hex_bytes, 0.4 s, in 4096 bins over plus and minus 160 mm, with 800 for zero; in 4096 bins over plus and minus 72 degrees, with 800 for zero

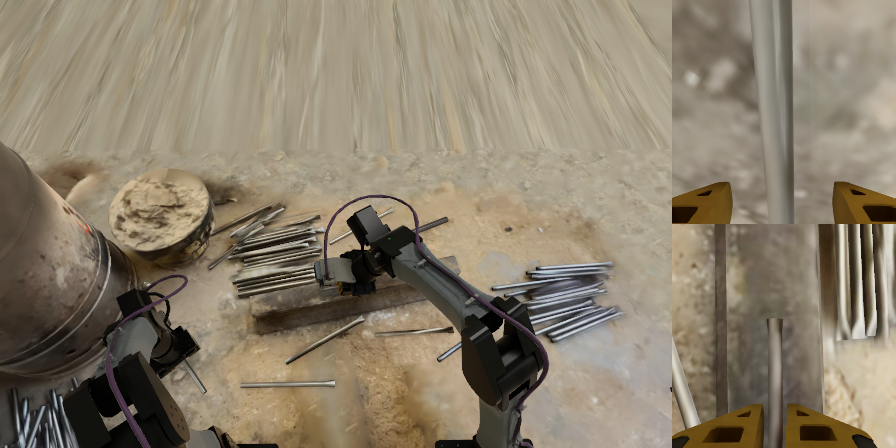R 22 834 316, -49 87 -3, -19 -7 98, 6. L -343 924 174, 1 100 -1, 76 0 65, 40. Camera 937, 1 87 50, 100 -1 0

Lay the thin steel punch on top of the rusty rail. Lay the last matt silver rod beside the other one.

83E80C79B7FF8007FFA2880E7F67FF7FF8017FEFFF
